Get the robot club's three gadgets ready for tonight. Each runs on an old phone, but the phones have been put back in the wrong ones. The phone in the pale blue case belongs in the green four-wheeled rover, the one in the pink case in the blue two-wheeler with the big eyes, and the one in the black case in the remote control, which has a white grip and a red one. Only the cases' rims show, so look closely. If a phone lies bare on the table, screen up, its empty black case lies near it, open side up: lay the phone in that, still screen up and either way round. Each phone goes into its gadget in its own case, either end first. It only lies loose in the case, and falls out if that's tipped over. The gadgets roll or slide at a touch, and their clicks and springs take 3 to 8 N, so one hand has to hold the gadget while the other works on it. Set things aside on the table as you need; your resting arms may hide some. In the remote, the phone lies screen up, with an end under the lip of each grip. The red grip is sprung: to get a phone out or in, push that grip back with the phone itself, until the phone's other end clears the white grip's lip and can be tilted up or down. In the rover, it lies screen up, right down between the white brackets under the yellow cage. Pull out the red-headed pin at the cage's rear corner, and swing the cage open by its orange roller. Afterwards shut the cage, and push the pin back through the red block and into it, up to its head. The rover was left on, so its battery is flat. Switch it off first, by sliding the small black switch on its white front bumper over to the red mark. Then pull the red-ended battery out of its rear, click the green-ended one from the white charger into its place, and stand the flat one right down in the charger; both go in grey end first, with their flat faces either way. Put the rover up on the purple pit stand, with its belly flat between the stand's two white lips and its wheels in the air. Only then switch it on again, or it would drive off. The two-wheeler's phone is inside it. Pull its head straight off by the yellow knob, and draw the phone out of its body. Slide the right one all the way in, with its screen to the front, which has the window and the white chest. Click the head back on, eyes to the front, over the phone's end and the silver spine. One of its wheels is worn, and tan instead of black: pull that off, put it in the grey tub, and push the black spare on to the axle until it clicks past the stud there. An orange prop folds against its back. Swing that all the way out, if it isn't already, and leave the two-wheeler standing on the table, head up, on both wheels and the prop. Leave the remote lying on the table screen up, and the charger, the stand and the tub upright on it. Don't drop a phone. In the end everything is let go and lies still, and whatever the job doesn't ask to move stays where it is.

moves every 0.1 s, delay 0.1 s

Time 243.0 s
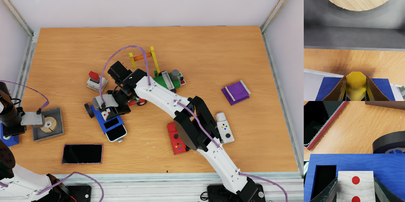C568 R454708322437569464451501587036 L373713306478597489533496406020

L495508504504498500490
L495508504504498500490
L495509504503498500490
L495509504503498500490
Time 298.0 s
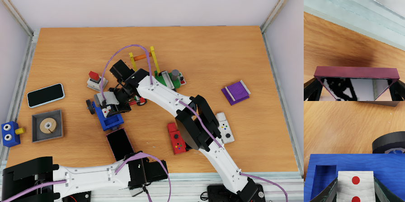C568 R455708325434568468457500590036 L478713278482592534410498457075

L500495511506500498490
L500494511505500499490
L500494511505500499490
L500493510505500499490
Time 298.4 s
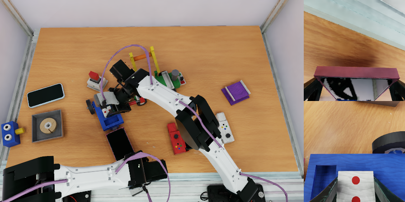C568 R455708325434568468457500590036 L478713279481592536410499457075

L501494507504500498490
L501495504502500498490
L501496502
L501497501
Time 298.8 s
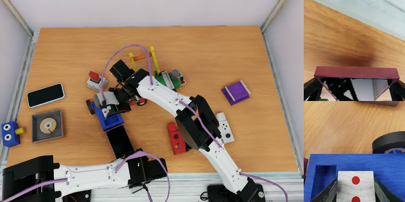C568 R455708325434568468457500590036 L478712281482590539410501457075

L501498500
hold
hold
hold
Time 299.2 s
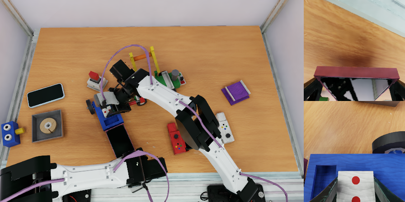C568 R455708325434568468457500590036 L478712281482591539410501457075

L500501500498500500490
L499502501497500500490
L499502501497500500490
L500502499497500499490
L501502499
L500502499
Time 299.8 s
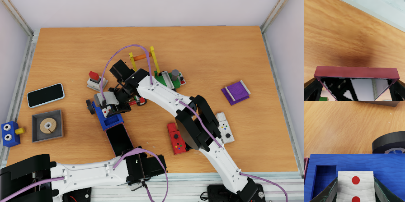C568 R455708325434568468457500590036 L478712282482591539410501457075

L499502501
L499502501
L498502503
L498502504
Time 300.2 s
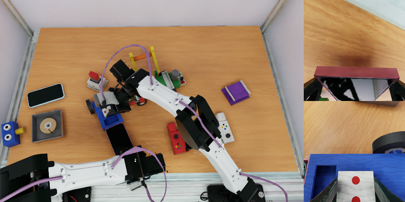C568 R455708325434568469457500590036 L478712283483591537410501457075

L496502507
R501501499 L496502508
R502501498 L496502508
R502501498 L497500508
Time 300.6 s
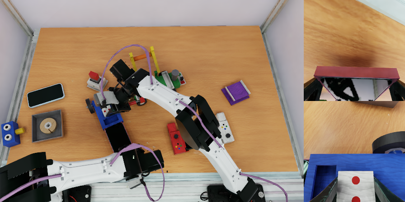C568 R454708325434568469457499590036 L476712285483592536410500456075

R502501498 L498500507
R502501498 L498500506
R502501498 L499500504
R502501498
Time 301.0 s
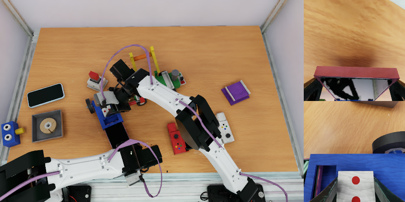C568 R454708325434568469457499590036 L475712287483592536410500456075

R502501498
R502501498
R501501498
R502501498
R502501498
R502501498
R501501498
R502501498
R502501498
R502501499
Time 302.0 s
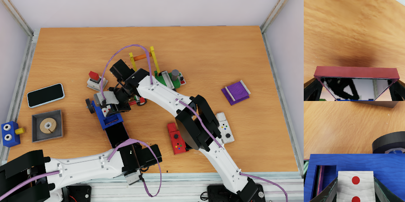C568 R454708325434568469457499590036 L475712287483592536410501456075

R501501498
R500502497500500499507 L499500501499500500507
R499503496501500499500 L498501503498501499500
R501503495 L497500506
R502503493 L496500508499500499500
R504503491 L497500509
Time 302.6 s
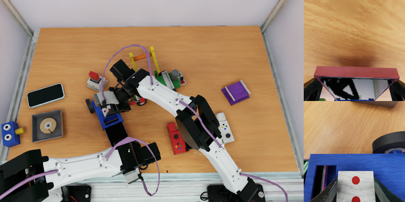C568 R455707325433568470457498590036 L474712288483592536410500457075

R505503488 L496501510
R505503486 L495500512500499500500
R506504483 L494500513
R506504481499499497500 L494500514
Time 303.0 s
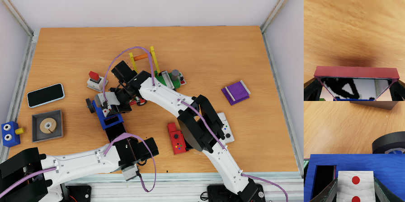C568 R455707325431567472458495591036 L473712291483592535409499458076

R507505479498499497500 L493500515
R508505477497498496500 L492499519502497499500
R508506474497497495500 L491498523504497499500
R509506472496496495500 L491497525505496500500
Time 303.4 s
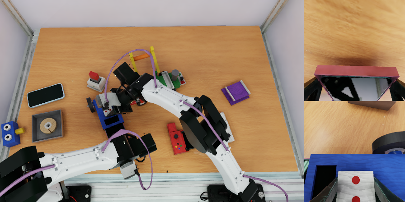C568 R456707325430567476461492592036 L472713293484593533408499460076

R509506470495496495500 L490496524506496500500
R510507468495496495500 L490495524506496501500
R510507466494496494500 L489495527507495501500
R509507465493496494500 L489494525507495502500
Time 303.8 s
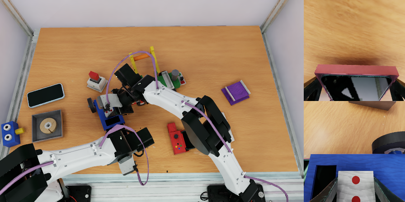C568 R457706324429567478461490592036 L471713295486594532408499461076

R509507464493495494500 L488493525508495502500
R508507467493496494500 L490494520507495502500
R506506474494497495500 L493494513506497502500
R505505483495498496500 L497496506504498501500
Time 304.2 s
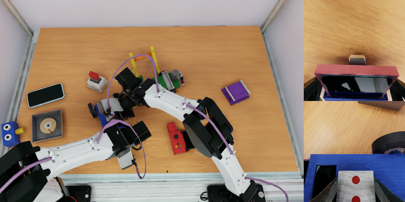C568 R458707319431567474459493591036 L469713300485592535409501458076

R504505488495499496500 L499497502502499501500
R504505490495499496500 L499498500
R502505492495499496500 L500499499500499501500
R501504494496499496500 L501499497500499500500
R501504495496499496500 L501499498
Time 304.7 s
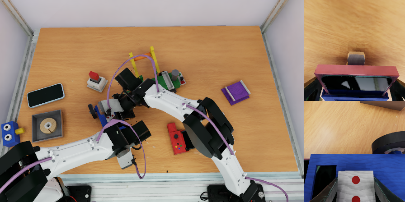C568 R458707319432568473458494591036 L469713300485593535409501458076

R500504496496499497500 L501499498
R500504496497499498500
R500503496497499498500
R500503496
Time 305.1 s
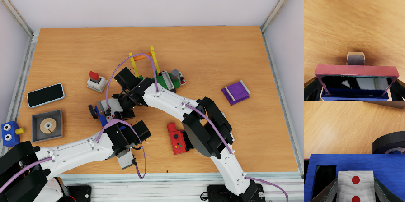C568 R458707319432568472458495590036 L469713300485593535409501458076

R500503496
R500503496
R500503496
R500503496
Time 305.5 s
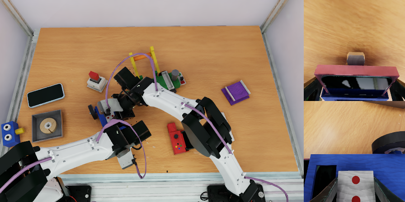C568 R458707319433568471457496590036 L469712300485593535410501457076

R500503496
R500503497
R500502497
R500502498
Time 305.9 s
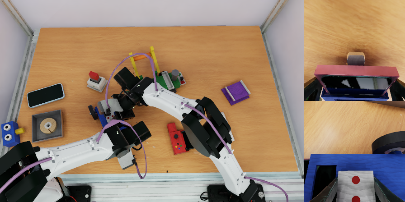C568 R459708318433568470457498590036 L470712299485593535410501457076

R500502498
R500502498
R500502498
R500502498
R500502498
R500501498
R500501499
R500501499
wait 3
R499507500502500501500 L497498506
R498513502503501501500 L495497510502499501500
R498517503504500502500 L495495512504499502500
R498521503506500501500 L494494516506498502500
R499520503506500500500 L495493519508498501500
R500519504506500499500 L495492521509498501500
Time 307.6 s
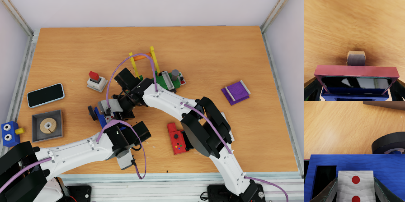C568 R458708318431565469457498590036 L468712300483592535410500457076

R501519504507500498500 L496492520508498501500
R501519504507500498500 L496492520508498501500
R501519504507500498500 L496492520508498501500
R502519504507500498500 L497492520508498501500
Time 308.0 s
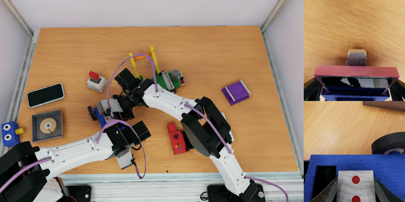C568 R457708318431565469458498591036 L468712300483592535410500457076

R502517504506500498500 L499494516506499500500
R503514503506500497500 L501495511505500500500
R503513502506499497500 L501496508503500500500
R504511501505499496500 L502497506
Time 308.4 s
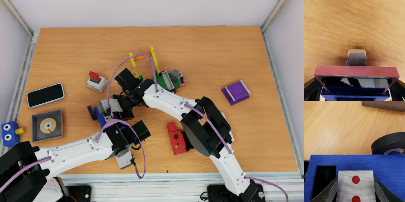C568 R457708318430565469458498591036 L468712300483592535409499457076

R504508501504499496500 L503498505502500499500
R504504501504499496500 L503499503501500499500
R504502500503499496500 L504500502500501498500
R505500499502499496500 L504500501
R505500500502499496500 L505500501
R505500500502499497500 L504500501
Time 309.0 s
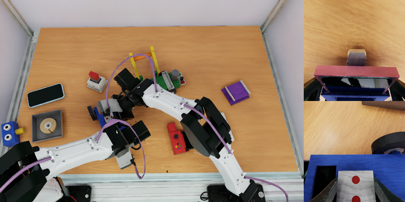C568 R457708318431566470458498591036 L468712300483592535409499457076

R505501500502499497500 L504500501
R505500500502499497500 L504500501
R505501500502499497500 L504500501
R505501500502499498500 L504500501
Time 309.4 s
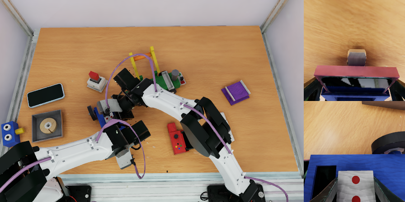C568 R457708318432567470458499591036 L468712300483592535409499457076

R505501500502499498500 L504500501
R504500500 L504500500
R504500499 L504500501
R504500499 L504500501
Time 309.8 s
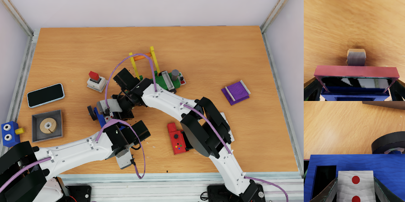C568 R457708318432567470458498591036 L468712300483592535409499458076

R504500499 L504500500
R504500500 L504501500
R504500500 L504501500
R504500499 L503501501499500499517
R504500499 L503501500499500499517
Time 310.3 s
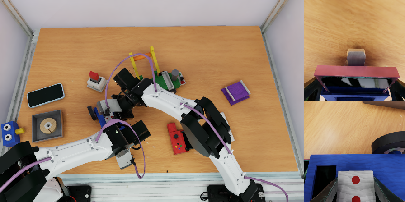C568 R458708317433567469458499591036 L468711301483591537410501457085

R503500500 L503501499498500499513
R502499502 L502505490495502500500
R502500502 L500506487493502500500
R502500502 L500506488493502500500
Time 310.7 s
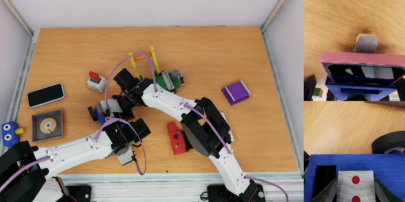C568 R458708317433567469458500591036 L469711303484591539410503456092

R502499502 L499506489494501500500
R502499502 L499505490495501501500
R502499502 L499500490496501501500
R502500502 L497494491498500502500
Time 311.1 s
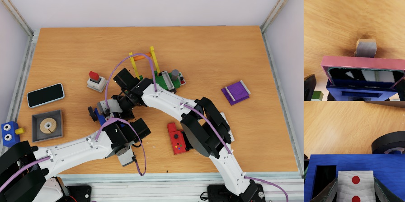C568 R458708317433567469457500591036 L469711302485592536410503457092

R502500502 L497486490
R502500502 L499479490
R502499502 L497472489501498500500
R502500502 L493470486501495500500
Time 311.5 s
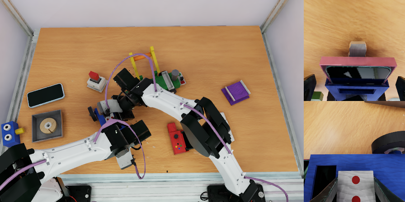C568 R458708317433567469457500591036 L470707299485592535409501459092

R502500502 L478474482500490501483
R502500502 L466479478499485501483
R502500502 L466486481499486501489
R501499502 L461491480498485502485
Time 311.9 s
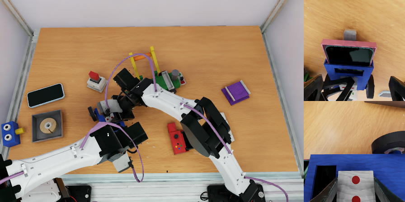C568 R458708317433567469457500591036 L465698294486592536413505452076

R501499502 L457495479498484503486
R502499502 L456497480497483503476
R502500502 L456497484498482503485
R502500502 L456499489498481502486
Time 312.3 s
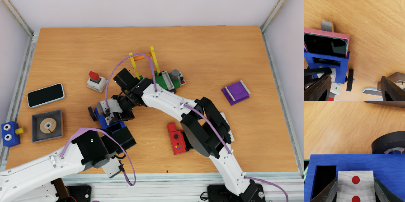C568 R458708317433567469457500591036 L456695289483593533419506442048

R502500502 L455502491497481503495
R502499502 L452504494497480502500
R502500502 L452504496497480502500
R502500502 L450506498497479502500
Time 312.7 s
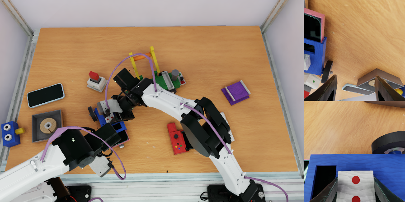C568 R458708317433567469457500590036 L442695289478593528434507425043

R501500502 L449507500497479502500
R502499502 L449509502496480502500
R502500502 L450510503496481501500
R502500502 L463509503496487501500
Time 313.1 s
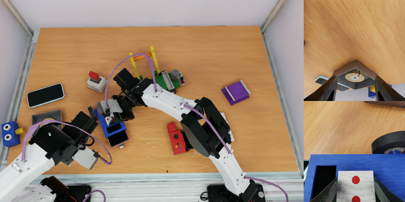C568 R458708317433567469457500590036 L428695290473594521453506412043

R501500502 L465510506497489500500
R502499502 L465510509498488499500
R502499502 L464511511498487499500
R502499502 L463512513498487499500
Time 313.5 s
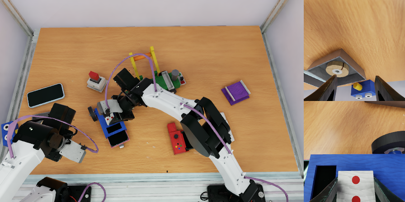C568 R458708317433567469457500590036 L416696291471595513470504405043

R501500502 L463514516498487499500
R502500502 L466512516499488499500
R502500502 L464510519500487499500
R502500502 L463508522501486499500
